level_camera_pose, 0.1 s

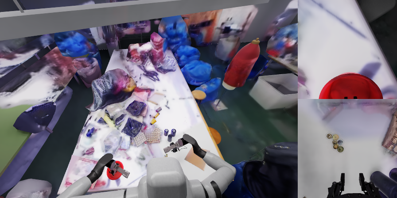R 190 1150 431, -28 95 12, -38 -23 90, 31. L -324 1168 252, 0 100 0, -41 0 -91, 13. Camera 1247, -2 72 70, 100 3 0
R547788358472595512462477590031 L419792313500600500459500409013

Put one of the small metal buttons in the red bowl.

R545791356477597508451481585031 L416800312500600500460500408000
